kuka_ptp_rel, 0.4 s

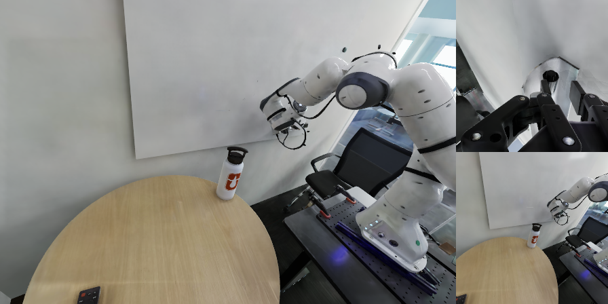R joints 37 54 -32 -102 105 198 17, 684 -114 244, 56 -51 -66, 74 -4 67, 28. Camera -10 800 671, 66 -53 -54, -50 -84 21

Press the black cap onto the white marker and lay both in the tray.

PTP_REL {A1 5.51, A2 -6.04, A3 -2.53, A4 -7.12, A5 0.52, A6 0.90, A7 0.04}
GRIP(27.9)
